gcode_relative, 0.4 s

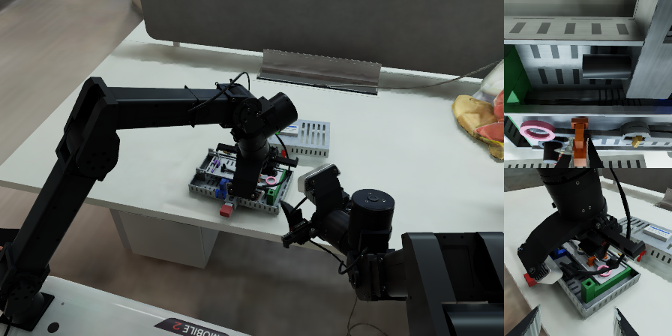R 296 -110 111, 61 75 -25, 78 -63 0, 51. L 415 -6 45, 36 -2 -93, 3 100 -1, 9. Camera -213 -181 690, 68 21 -70, 30 -95 0

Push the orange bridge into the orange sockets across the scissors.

T1 G91 G1 X0.0 Y0.0 Z0.0 A0.0 B0.0 C0.0 S52.0
T2 G91 G1 X0.1 Y0.0 Z0.9 A-0.1 B-0.1 C0.2 S18.9
